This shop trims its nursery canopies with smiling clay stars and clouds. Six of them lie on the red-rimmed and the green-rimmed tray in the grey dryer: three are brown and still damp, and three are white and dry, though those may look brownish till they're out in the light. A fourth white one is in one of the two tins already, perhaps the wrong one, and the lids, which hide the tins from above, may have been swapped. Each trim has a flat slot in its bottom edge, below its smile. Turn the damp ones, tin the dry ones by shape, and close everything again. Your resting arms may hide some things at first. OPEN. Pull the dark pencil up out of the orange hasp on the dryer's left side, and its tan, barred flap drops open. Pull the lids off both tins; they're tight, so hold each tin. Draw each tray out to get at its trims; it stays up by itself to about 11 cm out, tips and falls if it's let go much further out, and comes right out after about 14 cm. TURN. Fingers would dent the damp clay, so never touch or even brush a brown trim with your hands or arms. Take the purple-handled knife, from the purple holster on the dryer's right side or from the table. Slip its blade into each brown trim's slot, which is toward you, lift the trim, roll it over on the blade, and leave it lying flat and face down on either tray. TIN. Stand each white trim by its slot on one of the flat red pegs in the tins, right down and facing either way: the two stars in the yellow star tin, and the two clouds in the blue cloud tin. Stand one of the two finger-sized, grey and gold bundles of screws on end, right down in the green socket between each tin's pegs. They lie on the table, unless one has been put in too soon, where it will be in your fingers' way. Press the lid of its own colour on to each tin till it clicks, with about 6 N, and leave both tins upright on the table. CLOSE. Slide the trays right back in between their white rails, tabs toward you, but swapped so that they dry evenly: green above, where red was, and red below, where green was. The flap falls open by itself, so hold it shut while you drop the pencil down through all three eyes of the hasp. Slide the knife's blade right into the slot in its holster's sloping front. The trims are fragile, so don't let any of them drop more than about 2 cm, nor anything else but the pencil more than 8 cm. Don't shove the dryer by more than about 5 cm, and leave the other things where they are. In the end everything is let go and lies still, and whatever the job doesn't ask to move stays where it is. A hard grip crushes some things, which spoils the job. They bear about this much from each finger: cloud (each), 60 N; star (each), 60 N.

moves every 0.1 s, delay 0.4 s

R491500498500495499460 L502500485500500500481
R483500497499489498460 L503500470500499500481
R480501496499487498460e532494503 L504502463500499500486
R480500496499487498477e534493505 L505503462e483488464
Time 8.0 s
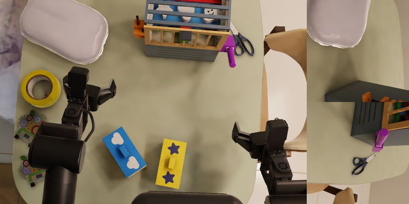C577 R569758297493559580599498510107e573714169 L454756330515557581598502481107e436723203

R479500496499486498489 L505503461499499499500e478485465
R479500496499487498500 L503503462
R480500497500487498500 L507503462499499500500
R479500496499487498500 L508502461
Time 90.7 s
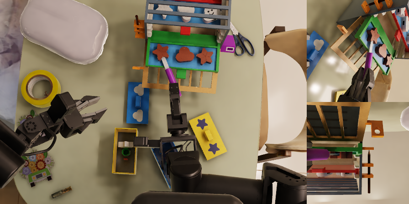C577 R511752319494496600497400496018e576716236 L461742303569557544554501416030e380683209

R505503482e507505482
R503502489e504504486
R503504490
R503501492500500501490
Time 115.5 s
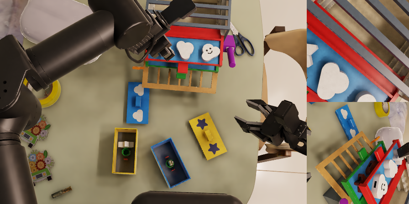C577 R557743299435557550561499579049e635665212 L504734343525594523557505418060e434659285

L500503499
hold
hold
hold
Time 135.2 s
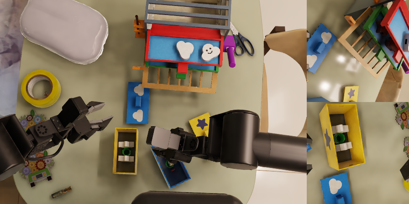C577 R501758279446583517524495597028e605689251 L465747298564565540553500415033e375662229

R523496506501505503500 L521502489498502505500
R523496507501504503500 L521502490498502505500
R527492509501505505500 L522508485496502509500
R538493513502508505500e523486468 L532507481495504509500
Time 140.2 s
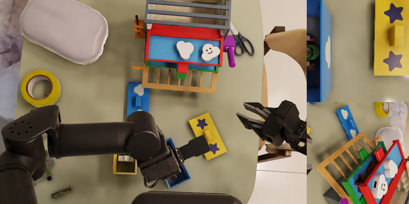C577 R557743298435557550561499579028e635663213 L509777266516598508541501409023e428697266

L500500499500500500485
hold
hold
hold
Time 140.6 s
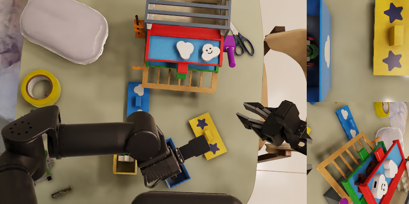C577 R557743298435557550561499579028e635663214 L509777266516598508542501409016e428698266

hold
R494496512495502495539 L500491500
R488492523489505489539 L500481500
R478478533491505488528 L500470502
R477476534492504489510 L500464503
R479479532491504489500 L500461504
R482481533492504489500 L501461505
R486483526496502493500 L501472506
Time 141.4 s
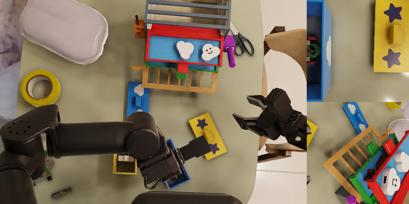C577 R556744303445570545566503575061e634665220 L509773264516599507542500409016e427696267

R486484526494503492500 L492483508502503497490
R487487527490505488500 L482488508502506495490
R480482532492504489500 L471492510502509494490
R483483529493504491500 L466495510502511493490
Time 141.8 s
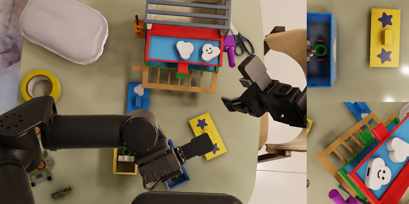C577 R549739313460584537571503571066e625670238 L509759264516599507541500409016e425692269

R488487523493504492500 L467498509502509494490
R488489522493504492500 L467497508501509493490e455479480
R488489523492504491500 L466497508501511492490e451469477
R488489521493504491500e457467530 L465496510503510494490
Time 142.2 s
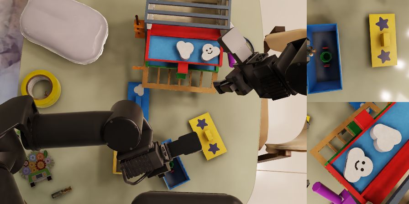C577 R544735322476593527575501566066e612669257 L501755267524597507531499405016e415688267

R490490519494503492500e458465525 L464497508502510494490
R495491520495503491500 L463498507502511493490
R494492517495503492500 L464499507502509495490
R494502512497502495500 L469502505501508496490
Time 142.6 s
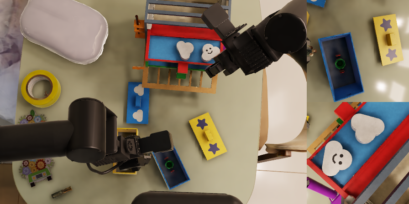C577 R540732329488598516579500561066e595663270 L489755270535594504516498401016e398680258

R496511509498501496500e476490506 L475504507501507495490
R499510503e487489503 L483516506500503498490
R502501503501499497500 L493523503
R502498502 L502522499
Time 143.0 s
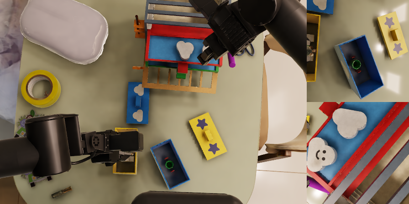C577 R537730336498600508582497557067e579654278 L477754273544590500500500400016e384669246

L502514499
Re500490500 L501511500
Re500487500 L501511502
R504498502 L501511501
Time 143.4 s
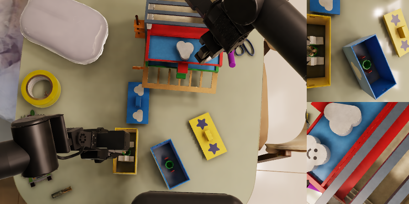C577 R536733337501600506582496557067e574651279 L471760275547588498495500400016e381668242

L501509501
R498500499 L501507501
L501507501
Re499489500 L501507501
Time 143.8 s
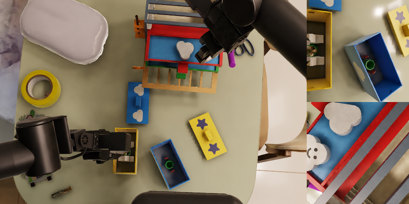C577 R537732337501600507582495557067e574649279 L472765274547588498495500400016e383670243

Re499489500 L501507501
R503499501 L501503501
L500501501e499503496
Le499503496
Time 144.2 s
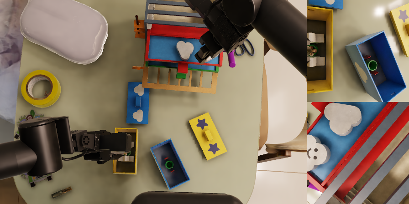C577 R536733337500600506582496557067e574648279 L472768274547588498495500400016e383672244

hold
hold
L500499502
L500499502
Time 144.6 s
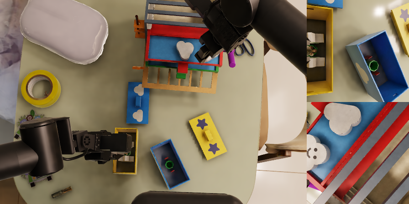C577 R536732337501600507582495557067e573646279 L472770274547588498495500400016e384673244

hold
hold
hold
hold
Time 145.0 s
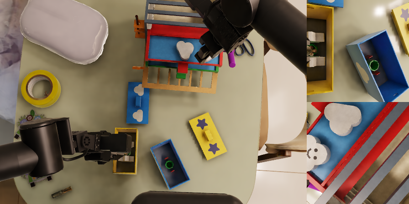C577 R536732337501600507582495557067e573646279 L472770274547588498495500400016e384673243

hold
L501503500501500499490
L502507501
L500507500
L499504499
L500502499500500504490
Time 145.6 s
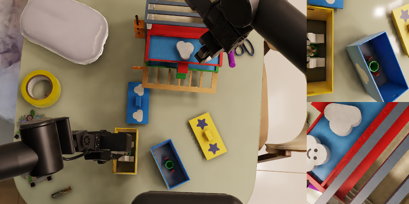C577 R536732337501600507582495557067e573646279 L472770275547588498495501400016e384673243

L500502499500500508490
L507499500501500510490
L509499501501500511490
L508499501501501508490
